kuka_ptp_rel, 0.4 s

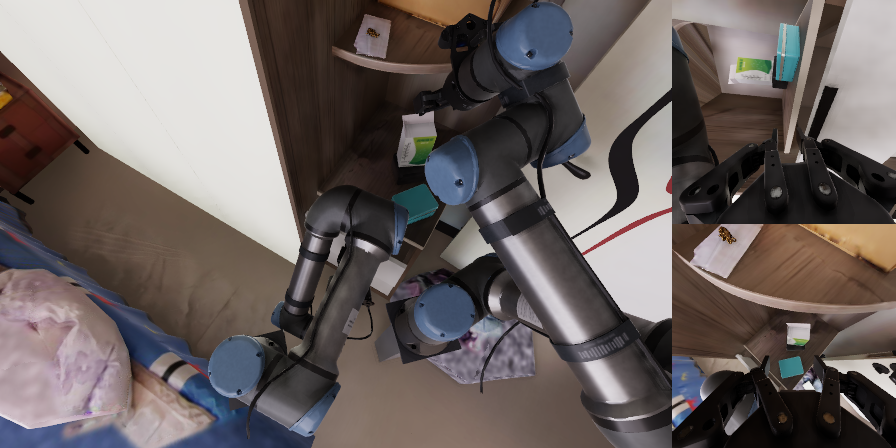R joints -73 -54 -113 -76 81 16, 375 -293 1103, 48 -2 -88, -3 -100 1, 69. L joints -129 -175 -139 132 103 81, 274 -94 702, 89 -45 -3, -9 -11 -99, 30. Camera -78 36 1648, 41 -10 -91, -24 -97 0

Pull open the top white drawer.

R: GRIP(68.0)
L: PTP_REL {A1 -2.11, A2 22.47, A3 -8.77, A4 -31.63, A5 2.69, A6 -12.33}
L: GRIP(30.4)
